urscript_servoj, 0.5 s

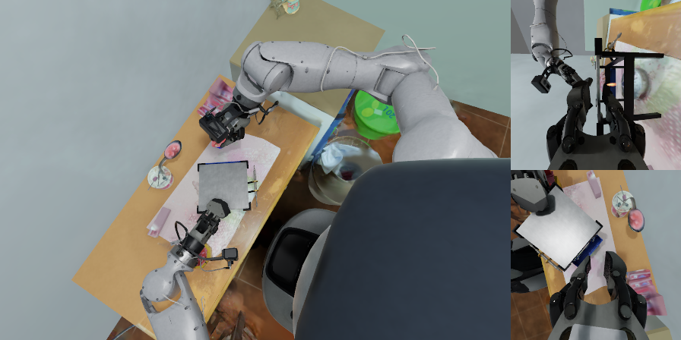R joints 125 30 -120 -103 -22 -42 53, 428 -196 258, 25 66 -71, 94 -35 0, 24. L joints -124 67 134 -75 151 4 67, 345 -42 221, -17 -98 -13, -7 14 -99, 16. Camera 228 -7 972, 10 -22 -97, -90 -43 0
servoj([2.1823, 0.5258, -2.1029, -1.7972, -0.3870, -0.7370, 0.9322]) # right
rq_move(204) # right
servoj([-2.1555, 1.1743, 2.3465, -1.3131, 2.6270, 0.0756, 1.1639]) # left
rq_move(221) # left

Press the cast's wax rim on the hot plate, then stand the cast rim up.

rq_move(205) # right
servoj([-2.1508, 1.0432, 2.2838, -1.3437, 2.5319, 0.0011, 1.2598]) # left
rq_move(157) # left
